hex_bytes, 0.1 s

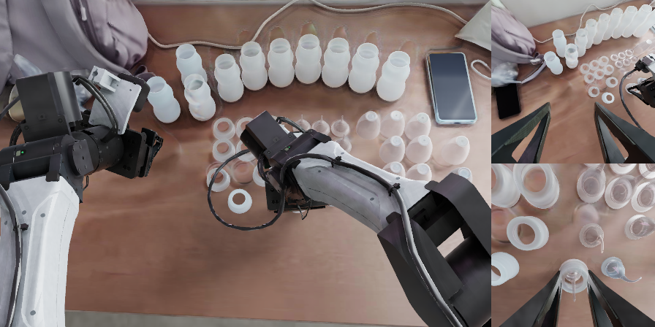R 14 812 304, 1 98 19, 100 -2 7, 37. L -226 637 345, 22 79 57, 93 1 -38, 63. Camera 839, -9 91 42, 100 10 0

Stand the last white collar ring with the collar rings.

80080774A7FD7E17D3FFF8008008008008008005A0
